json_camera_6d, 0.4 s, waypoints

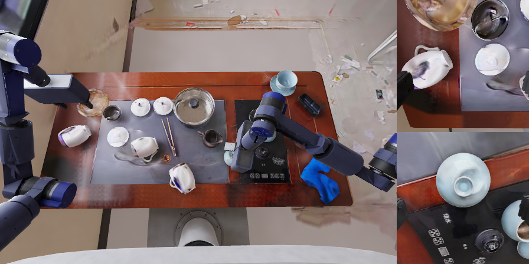R 145 81 704, -2 31 95, 25 -92 30, 82. L -415 -90 646, 0 31 95, 100 -1 0, 82. Base. Head 0 72. Camera 780, 0 -32 -95
{"right": {"position": [0.145, 0.081, 0.704], "rotation": [-0.968, -0.241, 0.063, 0.249, -0.920, 0.304], "gripper": 0.082}, "left": {"position": [-0.415, -0.090, 0.646], "rotation": [-0.008, -0.949, 0.314, 1.000, -0.007, 0.004], "gripper": 0.082}, "base": [0.000, 0.000, 0.000], "head": [0.000, 1.256]}

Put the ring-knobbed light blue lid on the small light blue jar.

{"right": {"position": [0.146, 0.084, 0.721], "rotation": [-0.967, -0.247, 0.065, 0.255, -0.919, 0.301], "gripper": 0.069}, "left": {"position": [-0.415, -0.090, 0.646], "rotation": [-0.008, -0.950, 0.313, 1.000, -0.007, 0.004], "gripper": 0.082}, "base": [0.000, 0.000, 0.000], "head": [0.000, 1.255]}
